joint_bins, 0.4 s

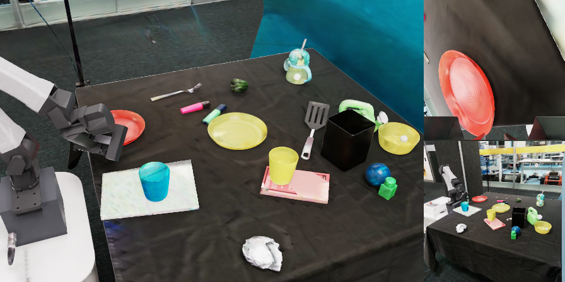R joints -18 66 27 -34 -38 27, 190 67 59, 41 52 -75, -48 -58 -66, 23. Camera 175 -959 805, 27 74 -61, 94 -34 0

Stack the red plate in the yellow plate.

142 137 119 157 132 145 81
